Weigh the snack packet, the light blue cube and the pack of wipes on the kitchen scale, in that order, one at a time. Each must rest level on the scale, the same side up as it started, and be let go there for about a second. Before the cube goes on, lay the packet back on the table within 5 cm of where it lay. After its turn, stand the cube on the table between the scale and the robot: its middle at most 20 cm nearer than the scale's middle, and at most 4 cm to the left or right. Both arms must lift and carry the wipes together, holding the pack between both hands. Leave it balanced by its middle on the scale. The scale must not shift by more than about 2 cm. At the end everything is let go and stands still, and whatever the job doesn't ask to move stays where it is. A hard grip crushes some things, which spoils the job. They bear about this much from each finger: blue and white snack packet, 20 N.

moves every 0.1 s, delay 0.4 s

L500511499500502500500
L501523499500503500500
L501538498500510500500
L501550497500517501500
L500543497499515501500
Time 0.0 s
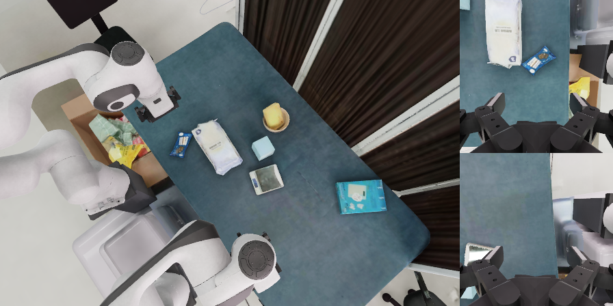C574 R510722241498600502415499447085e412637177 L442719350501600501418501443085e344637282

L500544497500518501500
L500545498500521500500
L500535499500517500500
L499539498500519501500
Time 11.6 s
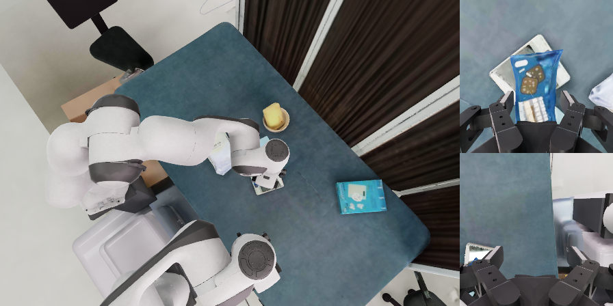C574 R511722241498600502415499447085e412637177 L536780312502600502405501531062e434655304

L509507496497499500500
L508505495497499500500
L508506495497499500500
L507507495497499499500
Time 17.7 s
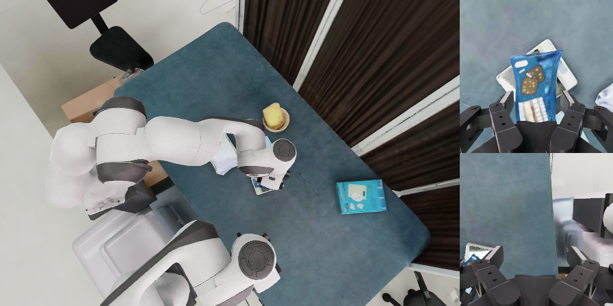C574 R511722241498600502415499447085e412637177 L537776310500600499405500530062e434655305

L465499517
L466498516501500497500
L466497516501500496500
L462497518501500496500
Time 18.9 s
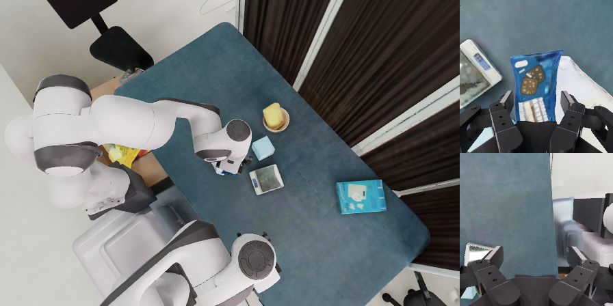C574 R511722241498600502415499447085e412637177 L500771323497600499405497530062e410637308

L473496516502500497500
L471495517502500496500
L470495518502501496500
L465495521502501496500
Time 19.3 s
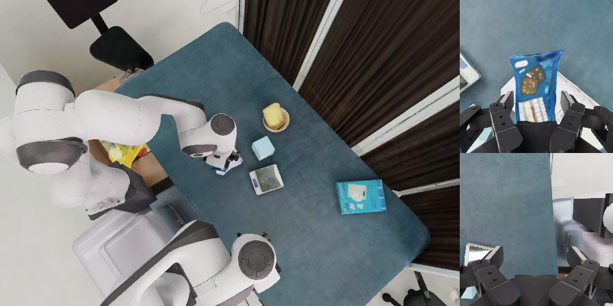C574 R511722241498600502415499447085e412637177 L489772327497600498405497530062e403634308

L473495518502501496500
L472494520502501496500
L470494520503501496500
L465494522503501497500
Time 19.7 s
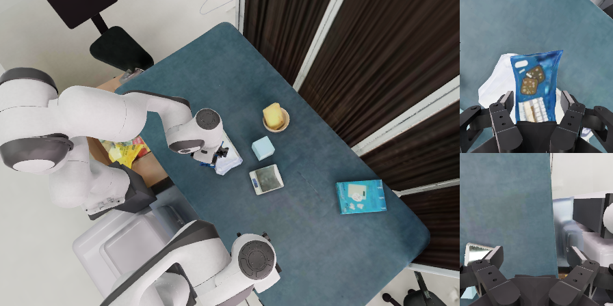C574 R511722241498600502415499447085e412637177 L478772331497600498404497529062e396632308

L473494519503501497500
L472494521503501497500
L470494522504502496500
L465495525504502497500
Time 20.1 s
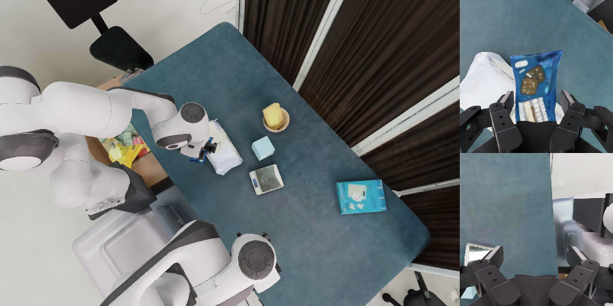C574 R511722241498600502415499447085e412637177 L467772335497600497404498529062e389630308

L473495521504502497500
L472495521504501497500
L470495522504501496500
L465496525504501496500
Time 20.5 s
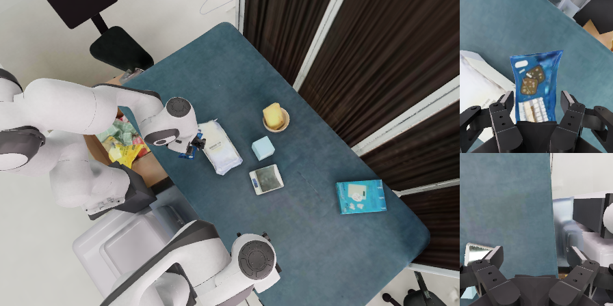C574 R511722241498600502415499447085e412637177 L457772339497600497404498529062e381629308

L473496522503501496500
L479508519503501497500
L485520517504502497500
L486530517504502498500
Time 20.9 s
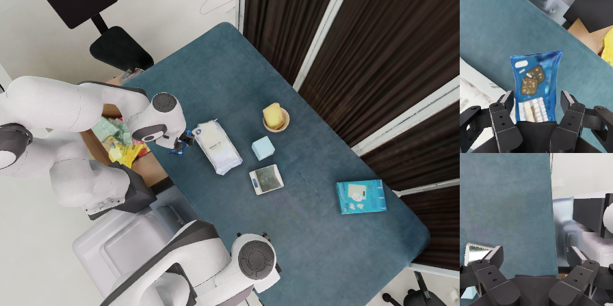C574 R511722241498600502415499447085e412637177 L446772344497600497404498529062e374628307

L492538516504502499500
L499541515503501500500
L505539514503501500500
L509535512
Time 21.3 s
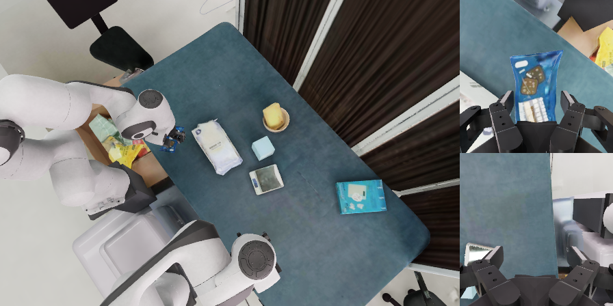C574 R511722241498600502415499447085e412637177 L437775347499600497404500529062e371629307

L511530511503501500500
L512521512503501500500
L514517513503501500500
L516514513503501500500
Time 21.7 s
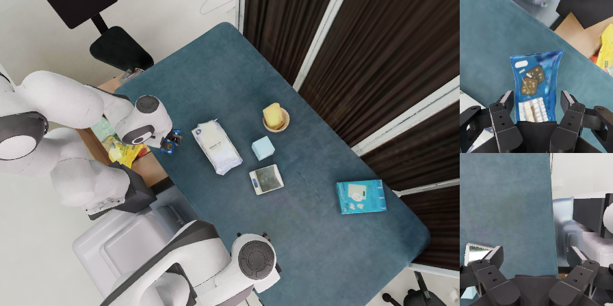C574 R511722241498600502415499447085e412637177 L434785347500600497404501529062e381629312

L516513512503501499500
L515513512503501499500
L514514512503501499500
L513514513503501500500
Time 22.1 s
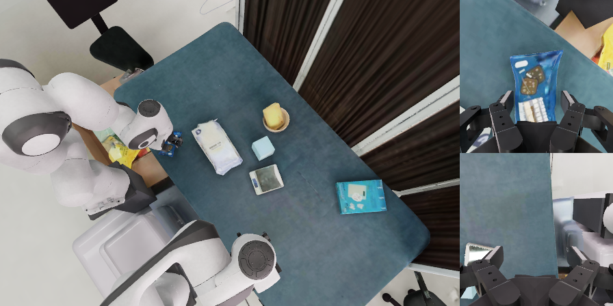C574 R511722241498600502415499447085e412637177 L433791347499600497404500529062e391631315

L513513513
L513510513
L513507512
L513505512
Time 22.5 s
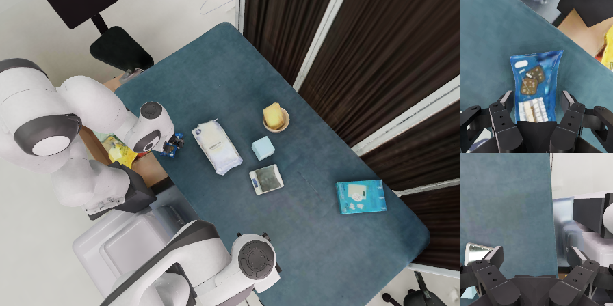C574 R511722241498600502415499447085e412637177 L434794347499600498404500529062e396633315

L513504512
L511504510
L507503507
L503503503
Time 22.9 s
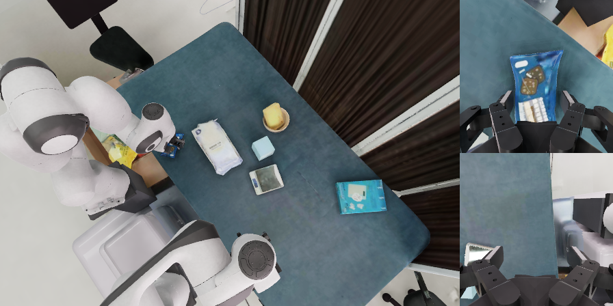C574 R511722241498600502415499447085e412637177 L434795347499600498404499530062e400634317

hold
hold
L499498499
L499498499
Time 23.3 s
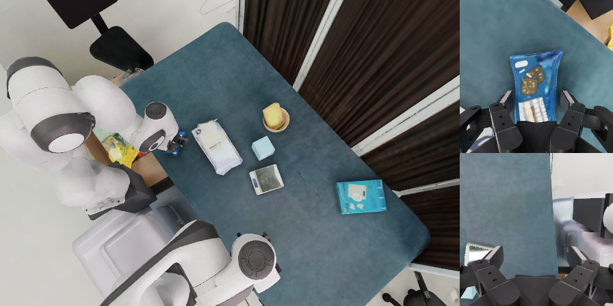C574 R511722241498600502415499447085e412637177 L437796350500600500405500530062e402635318

L499498499
L499498499
L499498499
L499498499
L499498499
L499498499
L499498499500500499523
L499498499500500499523
L499498499500500499520
L499499499500500500510
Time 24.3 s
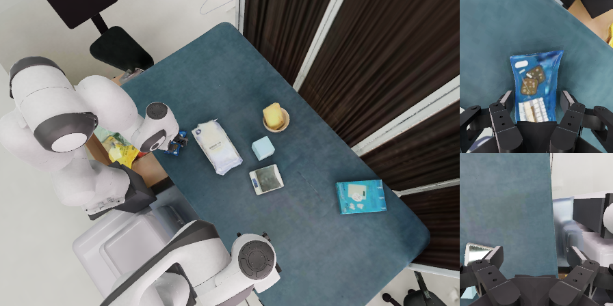C574 R511722241498600502415499447085e412637177 L437797350499600500405499530062e403635318

hold
hold
hold
hold
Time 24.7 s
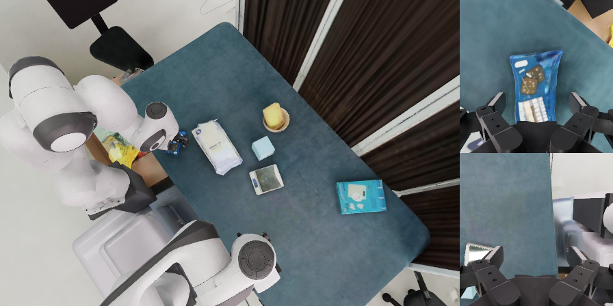C574 R511722241498600502415499447085e412637177 L437797350500600500405500530084e403635318

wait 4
L498494498
L495487496
L497471495
L500457493499500500500
L519448492498503499500
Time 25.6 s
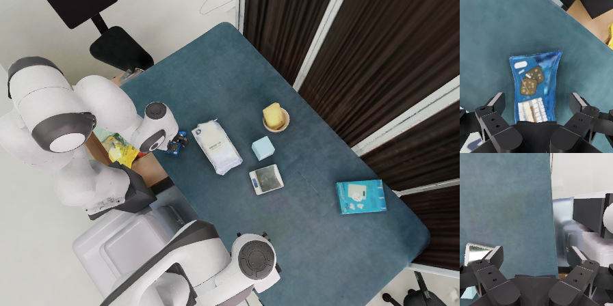C574 R511722241498600502415499447085e412637177 L437796350500600500405500530084e401635318

L535444491498505499500
L545456491499508499500
L550470494500509500500
L550484497500510502500
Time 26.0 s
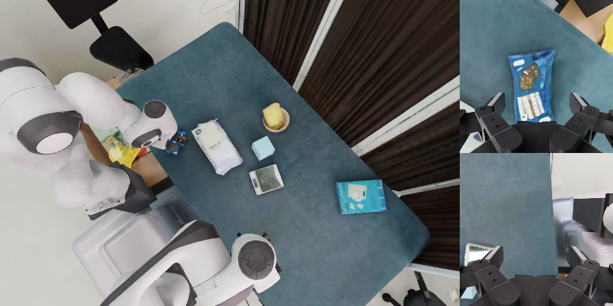C574 R511722241498600502415499447085e412637177 L437790351499600501406498533084e394632315

L535495500500507503500
L536499501500508504500
L539501502500509504500
L546501502499511504500
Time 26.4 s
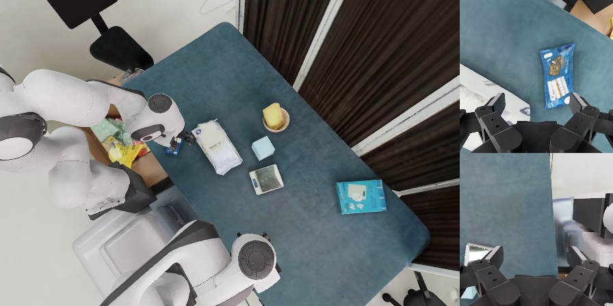C574 R511722241498600502415499447085e412637177 L449777347503600500409503541084e380629312

L537502502499508504500
L539503502500509504500
L541503502500510504500
L547501501499511504500
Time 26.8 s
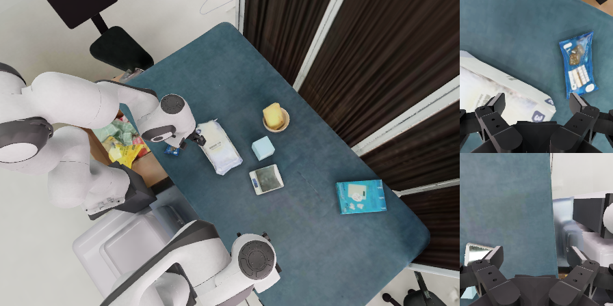C574 R511722241498600502415499447085e412637177 L460774346503600501413503549084e385630311

L538503502499508504500
L541503501499509504500
L543504501499510503500
L549502500499511503500
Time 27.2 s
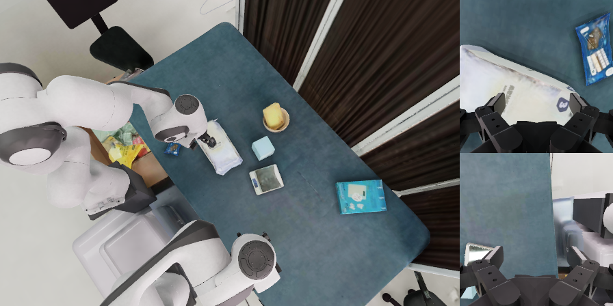C574 R511722241498600502415499447085e412637177 L471773345503600501418502557084e392631311

L539504500499508503500
L541504499499509504500
L543504499498510504500
L549503499498511503500
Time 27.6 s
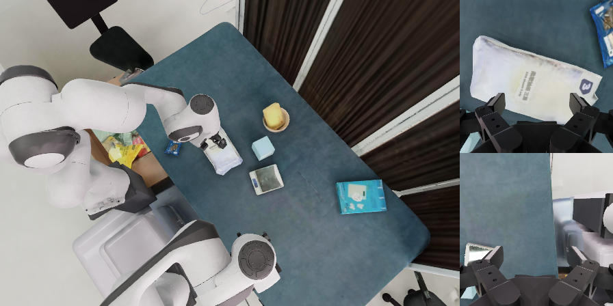C574 R511722241498600502415499447085e412637177 L482772345503600501424501565084e399633310

L539504500498508503500
L541505500499509503500
L543505500498510503500
L550504499498511503500
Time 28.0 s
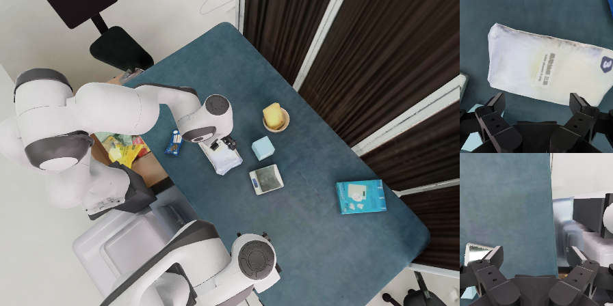C574 R511722241498600502415499447085e412637177 L493770344502600501430501572084e406635310

L540505500498508503500
L542506500498508503500
L544507500498509503500
L549505500498511503500
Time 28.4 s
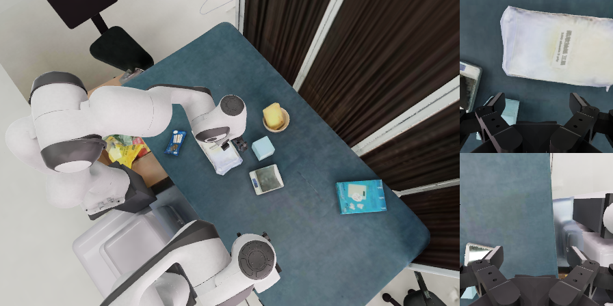C574 R511722241498600502415499447085e412637177 L504769343502600502438500578084e412638309

L539506501498508503500
L538511501497506503500
L535514502497504503500
L534516502497504503500
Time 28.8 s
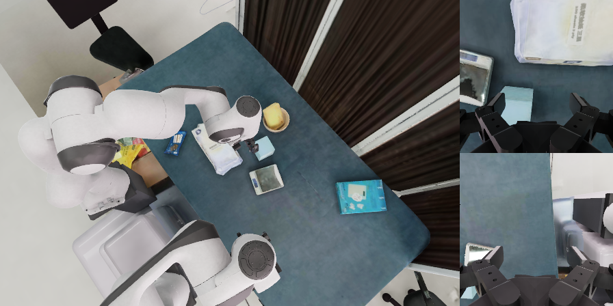C574 R511722241498600502415499447085e412637177 L515767342502600502445499584084e418642309

L532516502497503503500
L529515501497503502500
L521513501497502502500
L515515501497501502500
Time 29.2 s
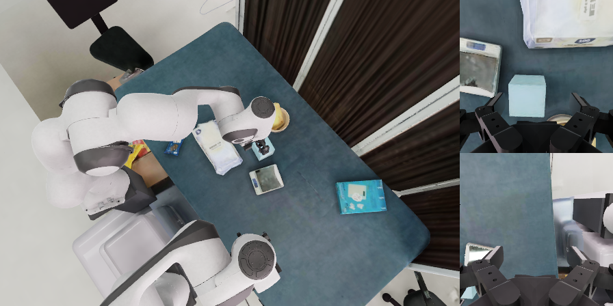C574 R511722241498600502415499447085e412637177 L526767341502600502451499587084e425647309

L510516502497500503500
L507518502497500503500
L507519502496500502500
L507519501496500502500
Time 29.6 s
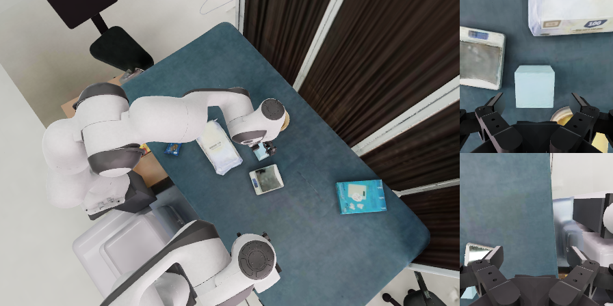C574 R511722241498600502415499447085e412637177 L532769341502600503453498588084e429650310

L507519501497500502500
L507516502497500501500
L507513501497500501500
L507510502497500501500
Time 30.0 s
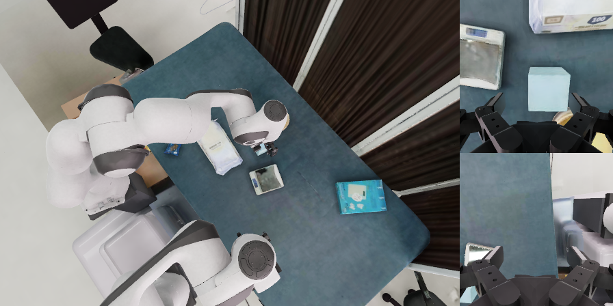C574 R511722241498600502415499447085e412637177 L533772341501600503453498588084e431652310

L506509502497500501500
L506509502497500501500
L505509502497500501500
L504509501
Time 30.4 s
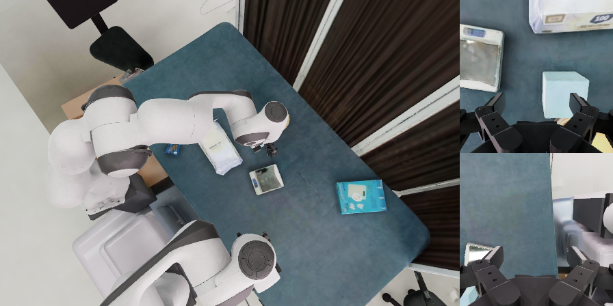C574 R511722241498600502415499447085e412637177 L533773341500600503453498588084e433654310

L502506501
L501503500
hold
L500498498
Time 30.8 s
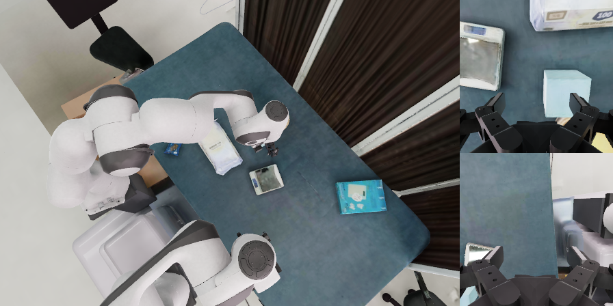C574 R511722241498600502415499447085e412637177 L534774341500600501453499588084e433655311

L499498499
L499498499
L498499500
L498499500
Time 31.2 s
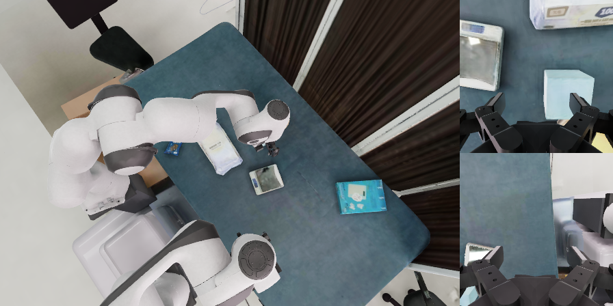C574 R511722241498600502415499447085e412637177 L535776342500600500453500588084e435656312

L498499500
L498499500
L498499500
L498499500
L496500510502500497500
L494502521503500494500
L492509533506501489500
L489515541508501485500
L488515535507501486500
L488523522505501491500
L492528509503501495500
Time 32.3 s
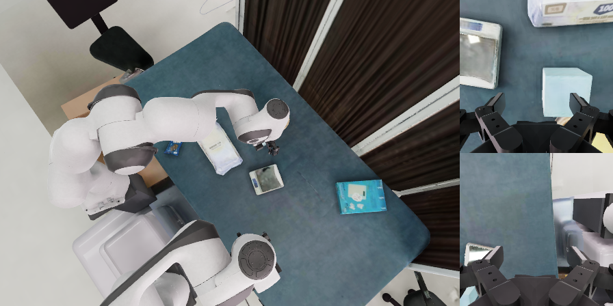C574 R511722241498600502415499447085e412637177 L535777345503600502453500588084e434656313

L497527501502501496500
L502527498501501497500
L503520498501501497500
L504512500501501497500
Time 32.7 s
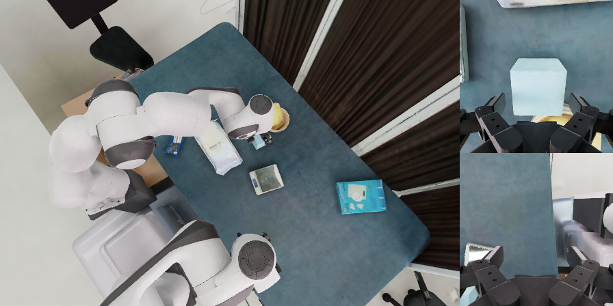C574 R511722241498600502415499447085e412637177 L532782355512599507453500588084e434656315

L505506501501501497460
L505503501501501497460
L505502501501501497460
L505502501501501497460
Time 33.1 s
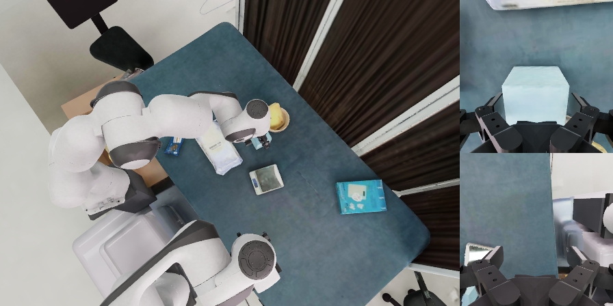C574 R511722241498600502415499447085e412637177 L531789354512599507454499589084e436658316

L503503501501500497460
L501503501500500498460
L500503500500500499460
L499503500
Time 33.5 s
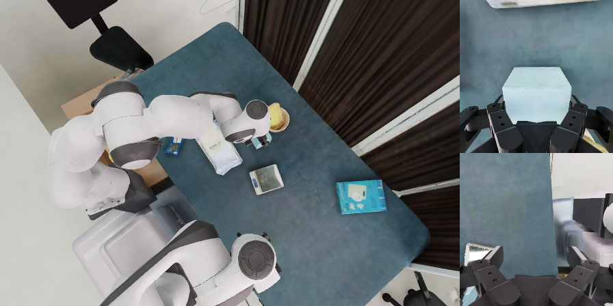C574 R511722241498600502415499447085e412637177 L531789355513599508454499589066e436659316

L499503500
L499503500
L499503500
L499490500
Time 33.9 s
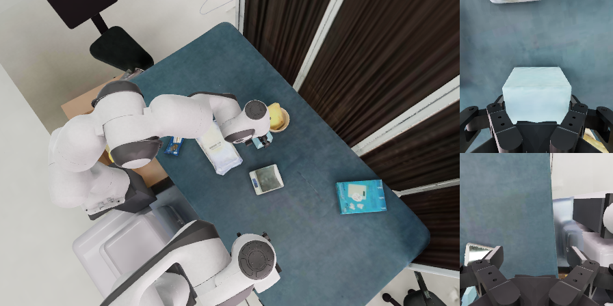C574 R511722241498600502415499447085e412637177 L532789355515599508454500589066e436659316

L499476500
L499466500
L498456499
L496461499
L492470498
L490480499500500503490
L490487499500500504490
L490489499500500504490
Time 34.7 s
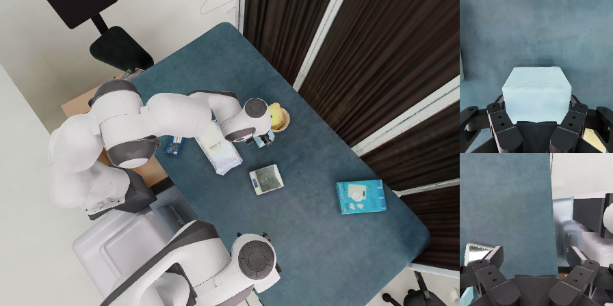C574 R510722241498600502415499447085e412637177 L534784355518598508454501589066e435657316

L491489499500500504490
L493488500
L495490501
L497494500
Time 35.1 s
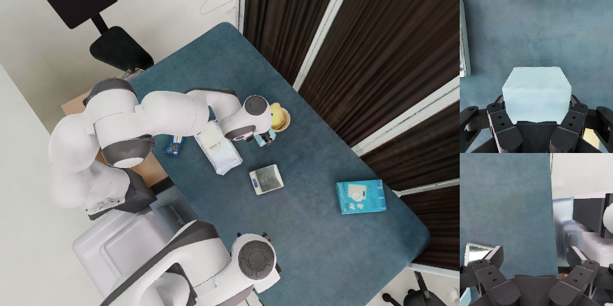C574 R510722241498600502415499447085e412637177 L534781355518598508454502589066e433655316

L498499499
L499502499
L501503499
L502502499
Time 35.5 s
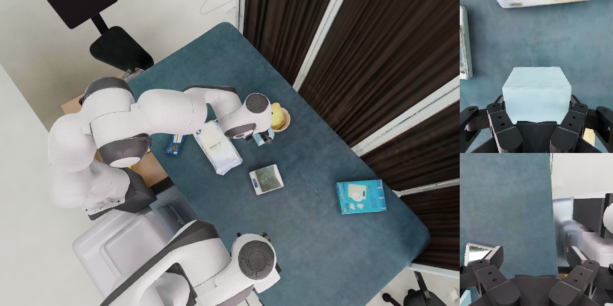C574 R510722241498600502415499447085e412637177 L532778355515599507455500589066e431653316

L503502500
L503501500
L502501501
L502502502
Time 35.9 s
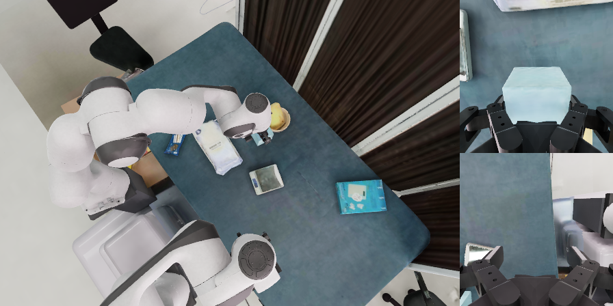C574 R510722241498600502415499447085e412637177 L531777355515599507454500589066e431652316

L502502502
L502502501
L502502501
L502502501
